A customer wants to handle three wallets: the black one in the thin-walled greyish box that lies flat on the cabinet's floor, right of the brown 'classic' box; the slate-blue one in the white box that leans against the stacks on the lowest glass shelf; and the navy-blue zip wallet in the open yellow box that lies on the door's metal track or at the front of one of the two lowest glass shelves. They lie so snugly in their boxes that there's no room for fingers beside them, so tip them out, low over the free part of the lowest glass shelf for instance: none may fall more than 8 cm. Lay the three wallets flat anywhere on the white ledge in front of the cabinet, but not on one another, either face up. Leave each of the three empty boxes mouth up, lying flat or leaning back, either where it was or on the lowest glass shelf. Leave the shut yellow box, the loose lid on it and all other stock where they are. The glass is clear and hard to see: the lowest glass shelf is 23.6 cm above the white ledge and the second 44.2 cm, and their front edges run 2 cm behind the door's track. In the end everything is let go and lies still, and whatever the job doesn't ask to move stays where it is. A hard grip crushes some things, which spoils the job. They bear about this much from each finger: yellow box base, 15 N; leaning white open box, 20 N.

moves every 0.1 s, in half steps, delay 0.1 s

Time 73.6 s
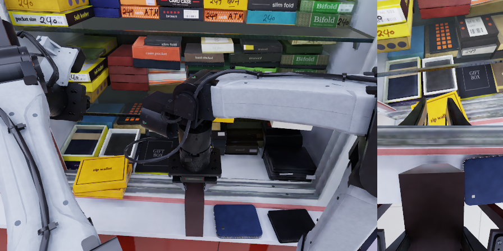C533 R502599345507598518600494498040 L441558366511552585599503486018

R506506506503502444500 L482500505500490502500
R510504506504502450500 L482500505498492502500
R516504509504502456500 L482500505498492502500
R528500505504500462500 L486502503498494502500
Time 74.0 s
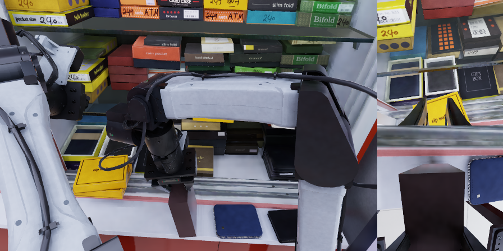C533 R494601346521596518598479498040 L440557366509552585599503488018

R536496506504500468500 L490502501
R548494502503500472500 L494500500
R554492503503498472500
R562488501503498474500
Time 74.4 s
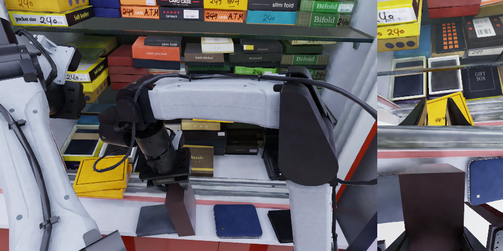C533 R493601347525595518597475497040 L438558367507552585599503490018

R570482500503500476500
R568484499503500478500
R560484499503498478500
R552488503503498478500
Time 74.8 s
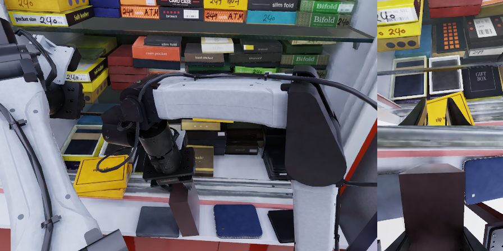C533 R495600346525595518597475497040 L438558367506552585600503491018

R550494503501498476500
R550494503501498476500
R550494503501498476500
R544494500501498478500
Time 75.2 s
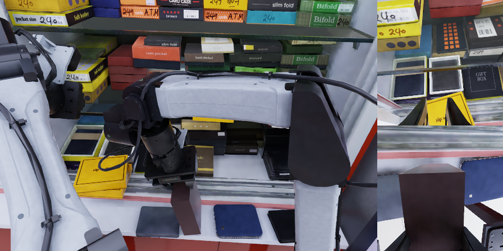C533 R497599347526595519596474496040 L438557367506552585600503491018

R534494498501498482500
R522496497499498488500
R512498499498498494500
R504500498
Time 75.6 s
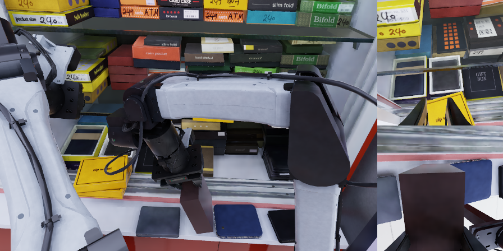C533 R501599347534592520594466497040 L438557367506552585600503491018

hold
hold
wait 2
R498492500501500516500
R496482500504500534500
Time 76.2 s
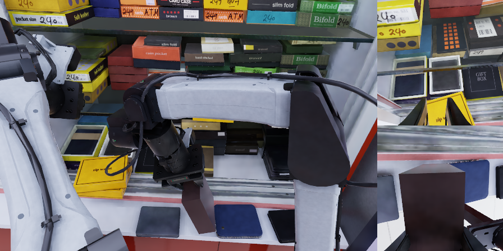C533 R502599347534592520594465498040 L438557367506552585600503491018

R484458493513498553500
R463438486521494567500
R439424485532490574500
R423418482540488576500
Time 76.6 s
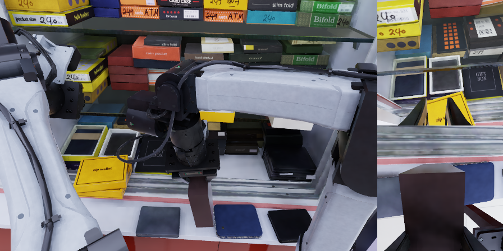C533 R505591345514595527599486497040 L438557367506552585599503491018

R412410496550490577500
R411400512556498579500
R411390526558506581500
R410382532558510585500
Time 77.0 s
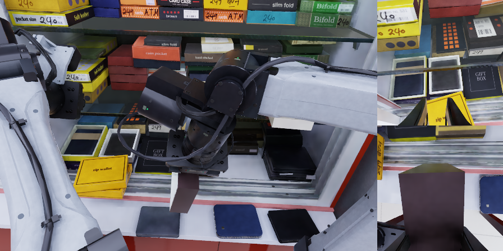C533 R498579341481586547598519506040 L438557367506552585599503490018

R416376538554518589500
R422372540552524591500
R434372543547532594500
R442374543545536596500
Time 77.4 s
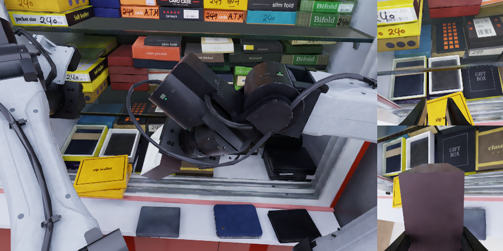C533 R491567345459561568587548511040 L438557367507552585599503490018

R456382546539542598500
R466388546535546600500
R476402545531548600500
R486414541527550599500
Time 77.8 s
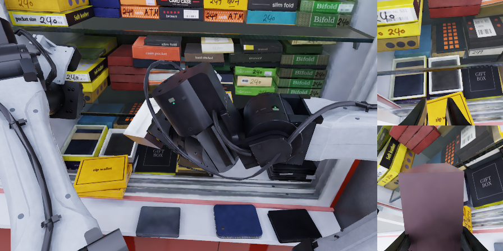C533 R486558351457531585569572508040 L438557367507552585599503490018

R492432538521550597500
R496450536517548597500
R500470534513546595500
R506482536511546595500
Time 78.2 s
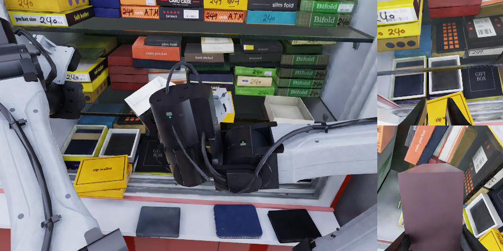C533 R485555357473509596542590504040 L438557367507552585599503490018

R506500538510544587500
R506516544508544579500
R491532552505532562500
R477540559502520548500
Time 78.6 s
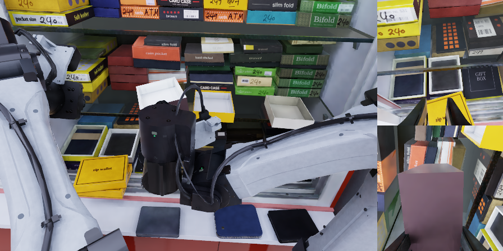C533 R485561364495500600517599501040 L438557367507552585599503490018

R471536563496508532500
R467530564493500522500
R465514556493496518500
R464510548493492514500
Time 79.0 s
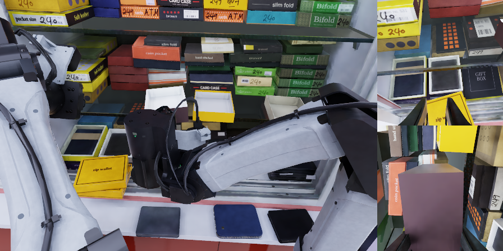C533 R485568374507502600508600497040 L438557367507552585599503490018

R466504530497490512500
R469502516499490512500
R472502507501490510500
R472500507502490508500
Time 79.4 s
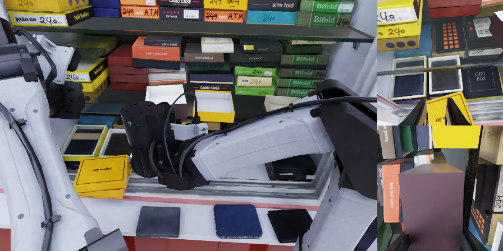C533 R484569379507504600505600495041 L438557367507552585599503490018

R472500507502490508500
R472500505502492508500
R472500505502492508500
R476500505502492506500
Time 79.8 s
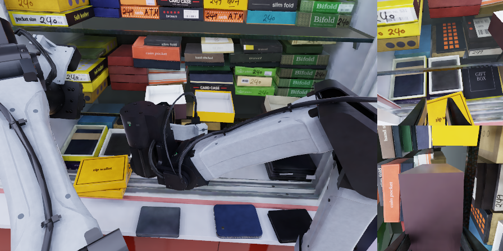C533 R483569379507504600504600495041 L438557367507552585599503490018

R482498503502492504500
R488496501502494502500
R494496500
R500496500
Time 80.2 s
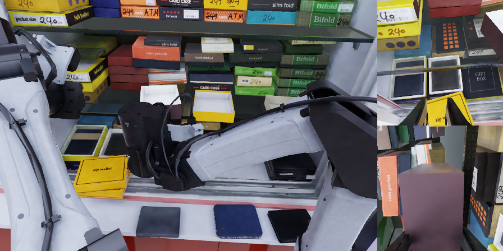C533 R481569379503504600502600496040 L438557367507552585599503490018

R504496500
R504496498
R506498498
R506498500
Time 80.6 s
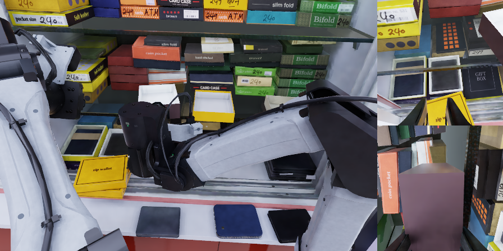C533 R480569379502504600502600496040 L438557367507552585599503490018

R506498500
R504500498
R506500498
R504500500
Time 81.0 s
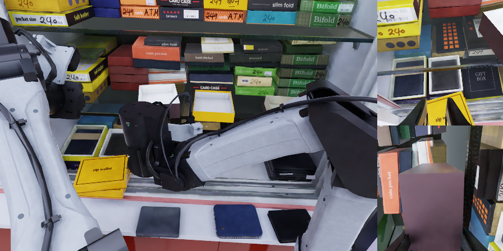C533 R480569379502504600502600496040 L438557367507552585599503490018

hold
hold
hold
hold
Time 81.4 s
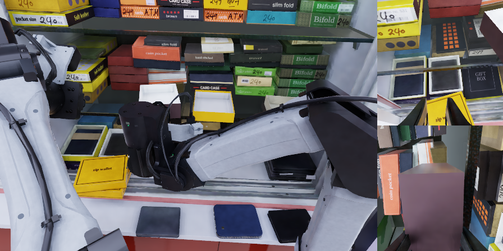C533 R480569379503504600502600496040 L438557367507552585599503490018

R500500500498500502531
R500500500498500500530
R500500500498500500517
hold
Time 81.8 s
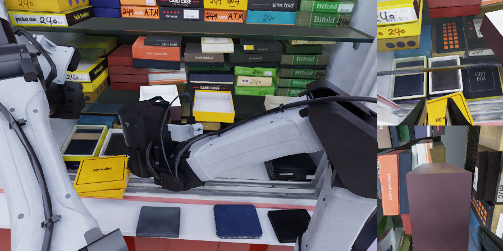C533 R480569379503504600503600496070 L438557367507552585599503490018

R500496500
R500494500
R502494498
R502496498
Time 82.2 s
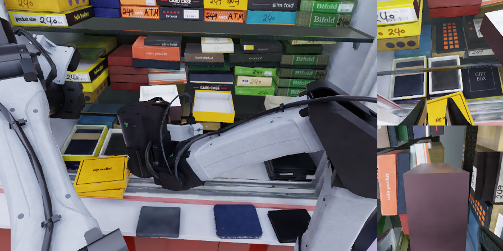C533 R480570379503505600503600495070 L438557367507552585599503490018

R509498480500504500500
R516500463500508500500
R523500443500510498500
R528504429500512494500
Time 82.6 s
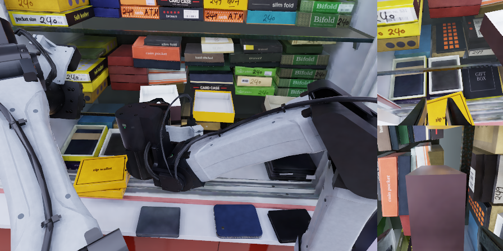C533 R481569377505505600502600495070 L438557367507552585599503490018

R527506431500510494500
R525506437500506494500
R514508461500500498500
R503508480498496500500
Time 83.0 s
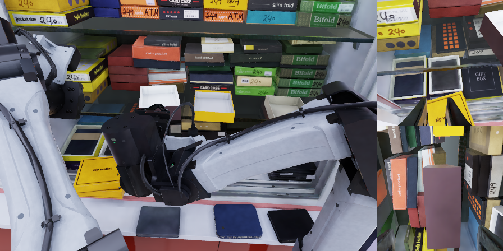C533 R482568367506504600502600496070 L438557367507552585599503490018

R502512494
R500512496
R500506496
R500506496
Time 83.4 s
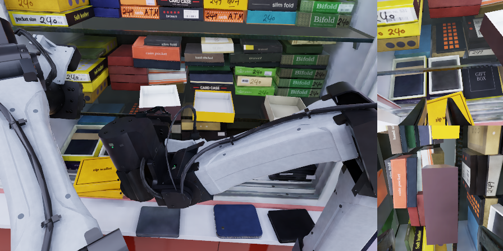C533 R483568365506505600501600495070 L438557367507552585599503490018

R498504496
R498504496
R498502496
R498502496
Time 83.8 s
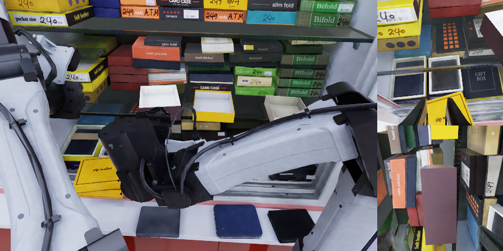C533 R483568365506505600501600495070 L438557367507552585599503490018

hold
hold
R500504500
R500504500
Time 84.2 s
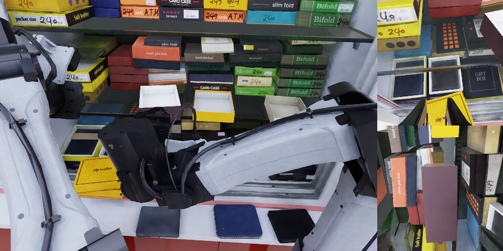C533 R482568365505505600501600495070 L438557367507552585599503490018

R502504500
hold
hold
hold
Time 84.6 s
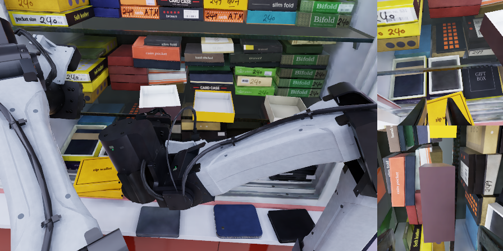C533 R483569365505505600502600495070 L438557367507552585599503490018

hold
hold
hold
hold
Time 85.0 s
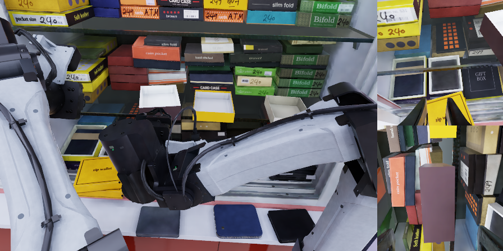C533 R483569365505505600502600495070 L438557367507552585599503490018

hold
hold
hold
hold
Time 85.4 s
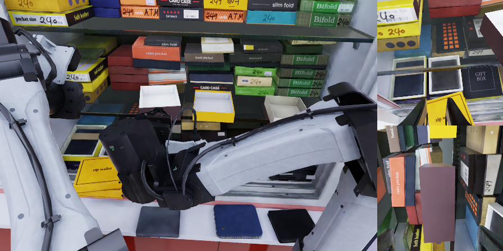C533 R483569365505505600502600495070 L438557367507552585599503490018

hold
hold
hold
hold
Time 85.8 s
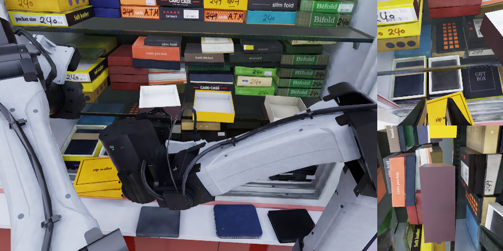C533 R483569365505505600502600495070 L438557367507552585599503490018

done
